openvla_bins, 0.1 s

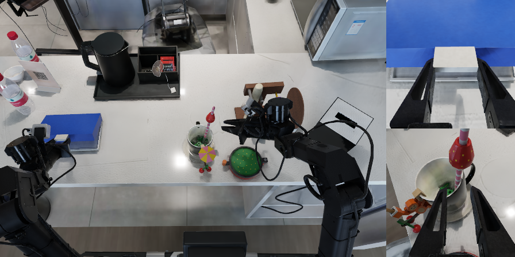R 106 -9 874, -85 -11 51, 46 -61 64, 24. L -447 41 920, -4 -44 90, 100 -4 2, 40. Camera 918, 0 -48 -88

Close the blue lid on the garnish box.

128 128 128 128 128 128 62 128 133 132 127 128 128 94
